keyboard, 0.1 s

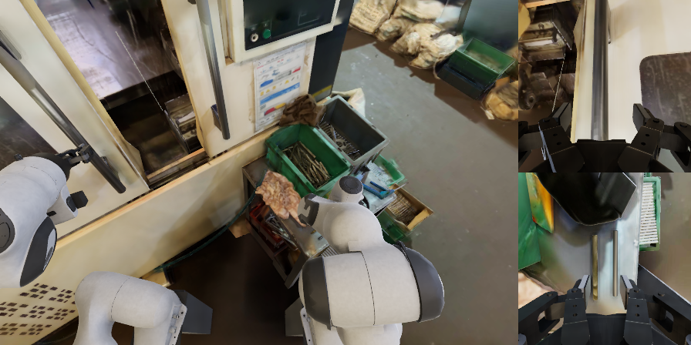R 303 1024 409, 7 100 5, 56 1 -83, 34. L -440 509 361, -30 57 77, -93 1 -38, 68. Camera 1138, 1 85 53, 100 -1 0

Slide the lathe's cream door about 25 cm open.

-
